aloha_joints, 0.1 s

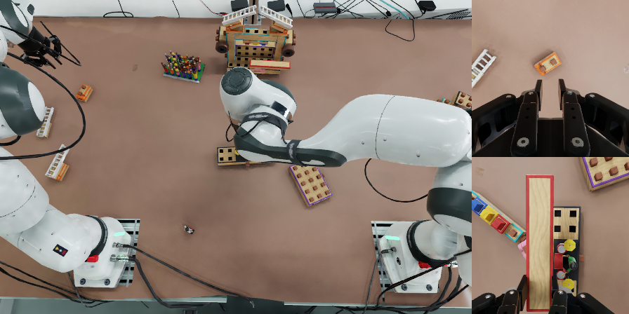R joints 73 26 -13 -100 -3 124 148, 339 35 172, 10 -10 -99, -99 -9 -9, 31. L joints -28 19 50 -114 -21 129 -8, 583 708 210, 8 1 -100, 64 -77 5, 23. Camera -49 58 1044, 33 1 -95, 1 -100 -1
[-0.493, 0.334, 0.873, -1.996, -0.362, 2.254, -0.143, 0.26, 1.270, 0.449, -0.232, -1.749, -0.060, 2.166, 2.579, 0.35]

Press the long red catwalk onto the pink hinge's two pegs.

[-0.493, 0.334, 0.873, -1.996, -0.362, 2.254, -0.143, 0.26, 1.262, 0.458, -0.228, -1.746, -0.065, 2.172, 2.533, 0.00]
